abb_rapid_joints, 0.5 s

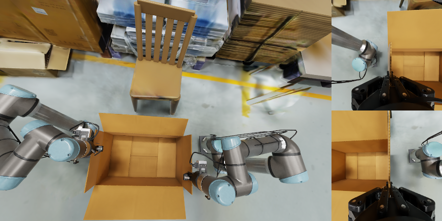R joints 185 -114 95 -77 -91 -81, -156 -225 537, 1 9 -100, -7 -99 -9, 4. L joints -31 -123 97 -61 -92 63, 0 299 536, 0 6 -100, -8 -100 -6, 4. Camera 3 -4 1330, 25 -12 -96, -3 -99 11
T_ROB_R: MoveAbsJ [184.9,-113.5,95.3,-77.0,-90.9,-81.0], vmax, fine, tool0;
T_ROB_R: g_MoveTo 4.4;
T_ROB_L: MoveAbsJ [-31.3,-123.1,97.1,-61.0,-91.7,63.0], vmax, fine, tool0;
T_ROB_L: g_MoveTo 4.2;

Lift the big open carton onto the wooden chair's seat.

T_ROB_R: MoveAbsJ [181.1,-113.9,90.7,-72.1,-90.6,-84.3], vmax, fine, tool0;
T_ROB_R: g_MoveTo 0.0;
T_ROB_L: MoveAbsJ [-26.8,-123.1,92.5,-58.7,-90.3,67.9], vmax, fine, tool0;
T_ROB_L: g_MoveTo 0.0;
